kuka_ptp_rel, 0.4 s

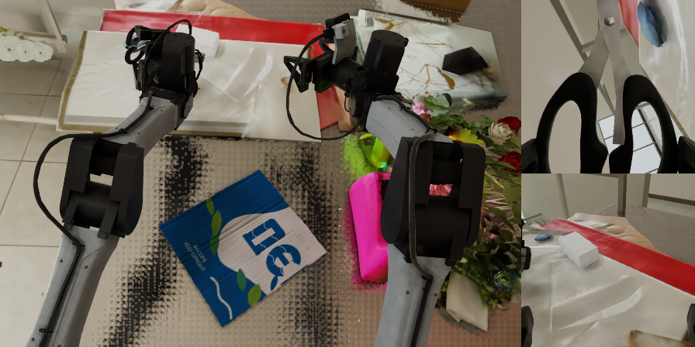R joints -3 135 103 15 -41 -10, 645 -157 180, 76 61 -21, 63 -78 -1, 98. L joints -13 163 136 12 -50 99, 707 201 110, 78 61 -15, -32 18 -93, 85. Camera 10 -3 714, 53 -9 -84, -1 -100 9

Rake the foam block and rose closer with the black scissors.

L: PTP_REL {A1 -0.03, A2 0.11, A3 0.37, A4 -0.17, A5 -0.04, A6 -0.01}
L: GRIP(43.0)
